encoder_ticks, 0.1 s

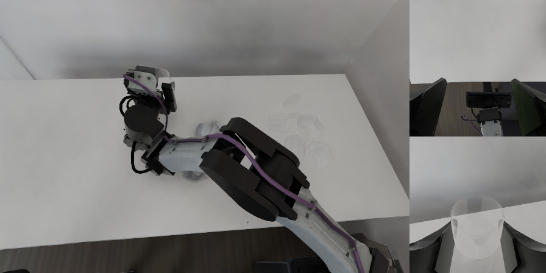R joints 55 149 99 67 68 -16, 470 71 100, 96 -24 11, -25 -97 1, 57. L joints 12 86 110 -88 5 10, 273 357 299, 45 0 -89, 0 -100 0, 87. Camera 51 0 563, 48 -7 -88, -7 -100 4
2668,3746,3170,2815,2819,1867,57,2181,3028,3304,1045,2107,2167,87

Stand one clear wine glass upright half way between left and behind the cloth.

2673,3749,3172,2839,2824,1871,16,2181,3028,3304,1045,2107,2167,87
